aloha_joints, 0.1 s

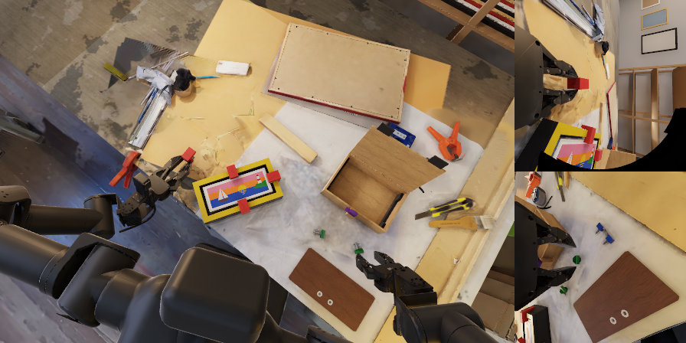R joints 2 -141 45 -141 81 1 -2, 275 -367 55, 34 18 -92, -47 88 0, 49. L joints 13 91 -53 -123 48 -40 37, 364 299 42, 93 -24 -28, -25 -97 0, 29. Camera 158 -38 957, 27 9 -96, 36 -93 1
[0.234, 1.588, -0.932, -2.154, 0.844, -0.707, 0.640, 0.27, 0.038, -2.465, 0.784, -2.461, 1.418, 0.025, -0.031, 0.46]

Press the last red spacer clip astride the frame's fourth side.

[0.235, 1.653, -0.935, -2.206, 0.859, -0.725, 0.658, 0.00, 0.038, -2.465, 0.784, -2.461, 1.418, 0.025, -0.031, 0.45]
